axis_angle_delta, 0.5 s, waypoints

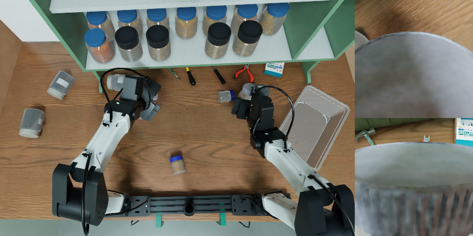R 375 -227 148, 82 -9 -57, -13 -99 -4, 86. L 377 172 146, 52 -7 -85, -55 -79 -27, 88. Camera 22 34 916, 35 1 -94, -1 -100 -2

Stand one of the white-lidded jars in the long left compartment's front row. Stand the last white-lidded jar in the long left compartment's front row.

right position: 5.7 -7.9 7.0; rotation: -0.20 -0.98 0.03 26.5; gripper: 6.9
left position: 3.8 -13.2 6.2; rotation: -0.49 -0.67 0.56 36.9; gripper: 6.9
